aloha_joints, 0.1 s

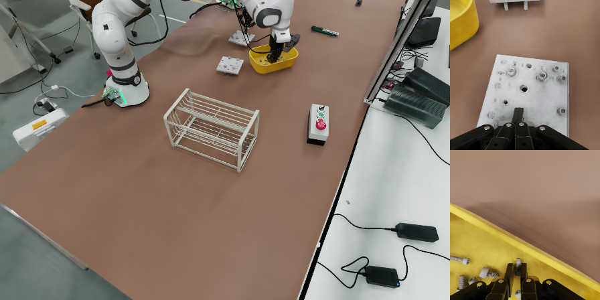R joints 48 51 -2 -80 3 131 53, 489 11 17, 0 0 -100, -13 -99 0, 14. L joints -51 6 -8 -153 -122 165 144, 241 174 50, 7 -53 -85, -99 -14 0, 0. Camera 861 -1133 869, -30 51 -81, 87 50 -1
[-0.891, 0.108, -0.134, -2.663, -2.129, 2.879, 2.522, 0.00, 0.842, 0.895, -0.040, -1.393, 0.045, 2.279, 0.929, 0.15]

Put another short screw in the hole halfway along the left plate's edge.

[-0.891, 0.108, -0.134, -2.663, -2.129, 2.879, 2.522, 0.00, 0.840, 0.882, -0.037, -1.402, 0.047, 2.273, 0.926, 0.26]
